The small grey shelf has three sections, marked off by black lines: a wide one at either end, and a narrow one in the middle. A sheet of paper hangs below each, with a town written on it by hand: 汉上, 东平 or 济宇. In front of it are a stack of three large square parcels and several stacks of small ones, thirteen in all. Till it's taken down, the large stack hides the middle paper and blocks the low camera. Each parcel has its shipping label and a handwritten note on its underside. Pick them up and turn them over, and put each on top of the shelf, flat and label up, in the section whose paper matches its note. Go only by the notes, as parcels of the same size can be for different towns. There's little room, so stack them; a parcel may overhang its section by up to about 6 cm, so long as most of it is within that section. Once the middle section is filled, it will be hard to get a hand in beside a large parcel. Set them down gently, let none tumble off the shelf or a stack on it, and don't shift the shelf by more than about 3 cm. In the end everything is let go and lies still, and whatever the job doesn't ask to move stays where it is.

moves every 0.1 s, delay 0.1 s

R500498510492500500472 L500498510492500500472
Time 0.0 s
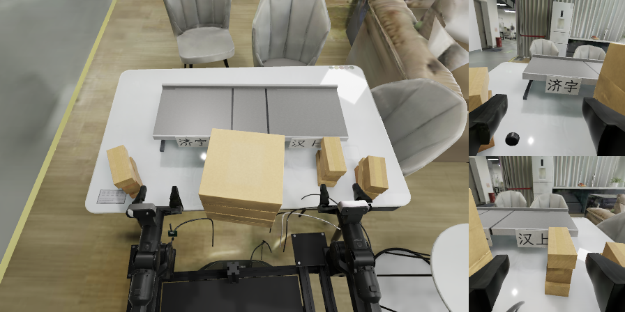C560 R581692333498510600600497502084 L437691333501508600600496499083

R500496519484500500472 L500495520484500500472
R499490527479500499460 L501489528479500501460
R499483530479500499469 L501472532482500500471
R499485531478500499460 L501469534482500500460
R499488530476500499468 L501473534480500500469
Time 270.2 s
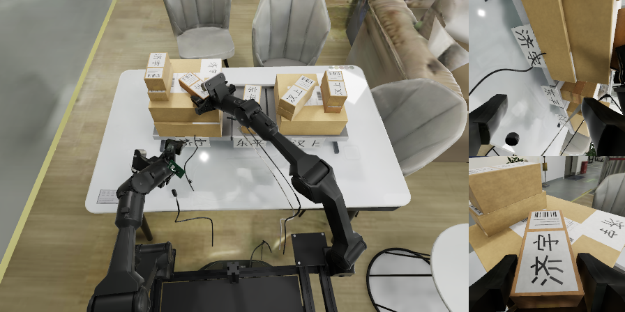C560 R471663407434534567572502570072 L454679354533558574537420547083

R500503501
R501502500
R500504500
R500505500
R500505500
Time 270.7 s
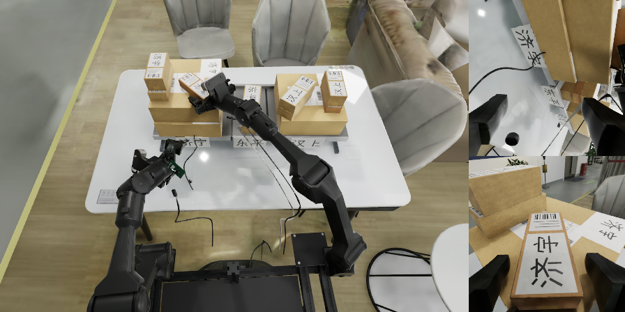C560 R471663407434533567572502570083 L454679354533558574537420547083

R500504500
R504498496
R507492492
R515482484
R521472478
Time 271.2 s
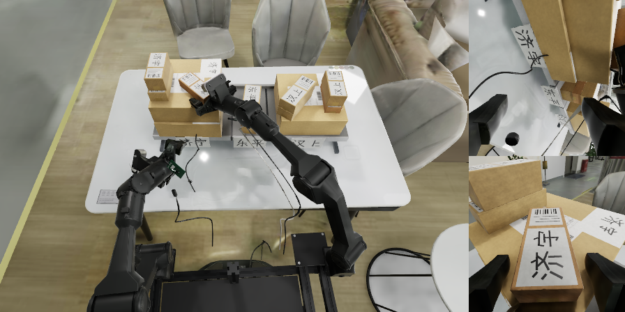C560 R472663405435536567572502570083 L454679354533558574537420547083

R526467474
R527466473
R527470473
R527475474
R518487484
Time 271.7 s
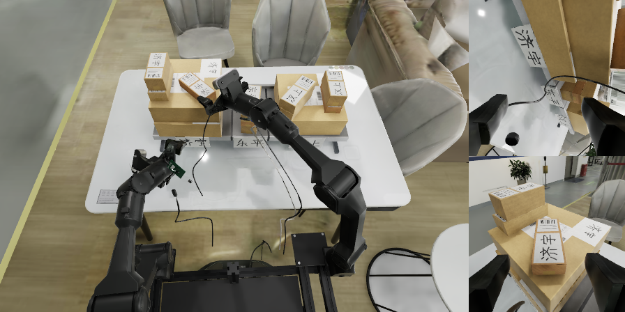C560 R481650396434534567571500570083 L454679354533558574537420547083

R509498493
R503507500
R500512503497500499500
R500511503
R500509503
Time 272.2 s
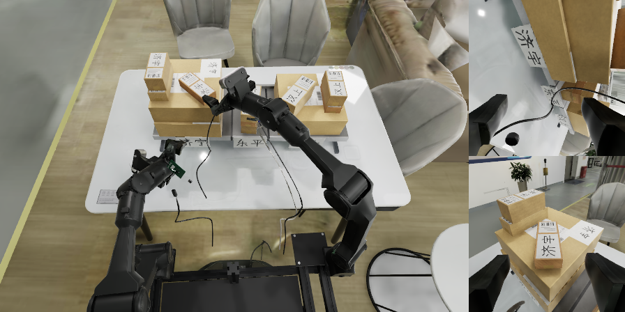C560 R485644391434533567571501570083 L454679354533558574537420547083

R500509503
R499507502
R499505502
R499504501
R499503501
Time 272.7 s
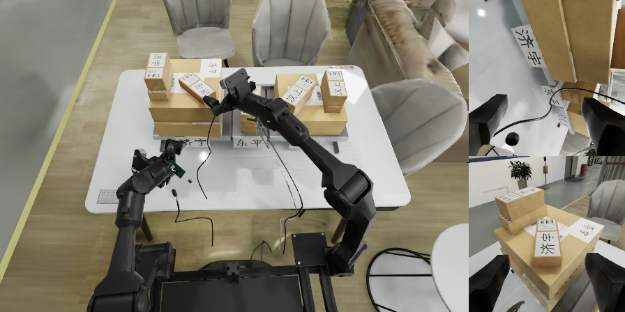C560 R485645391434534567571501570083 L454679354533558574537420547083

hold
hold
hold
hold
hold
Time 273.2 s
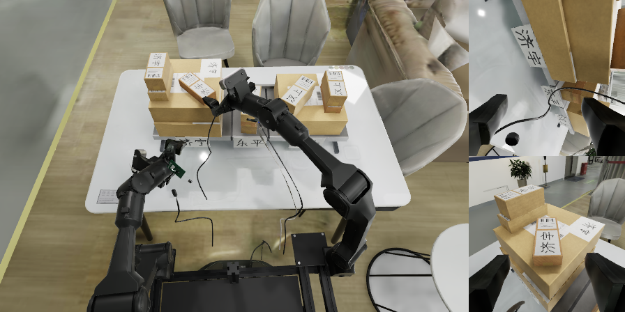C560 R485646392434535567571502570083 L454679354533558574537420547083

hold
hold
hold
hold
hold
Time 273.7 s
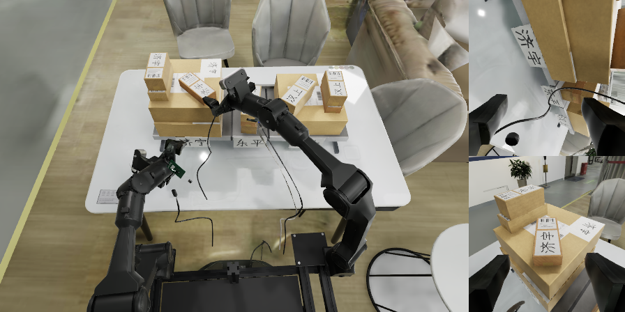C560 R485646392434535567571502570083 L454679354533558574537420547083

hold
hold
hold
hold
hold
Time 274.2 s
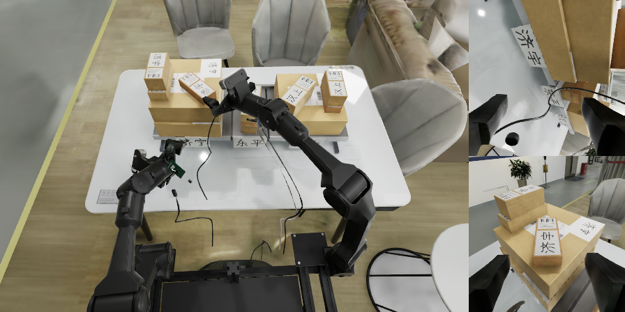C560 R485646392434535567571502570083 L454679354533558574537420547083

done
